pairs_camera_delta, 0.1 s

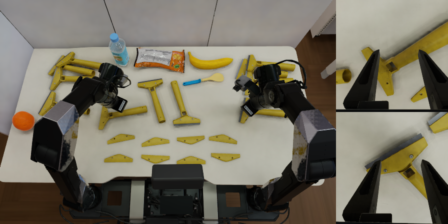R 301 -30 851, -6 7 100, 74 -66 9, 51. L -198 -31 871, 4 12 99, 90 43 -9, 51. Camera 857, -2 -36 -93

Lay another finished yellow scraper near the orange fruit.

R: position x=-40 y=+0 z=+2 rotation rx=+5.7 ry=-1.9 rz=+14.7 grip=+1 | L: position x=+79 y=+4 z=-2 rotation rx=+2.1 ry=-4.8 rz=-18.0 grip=+1
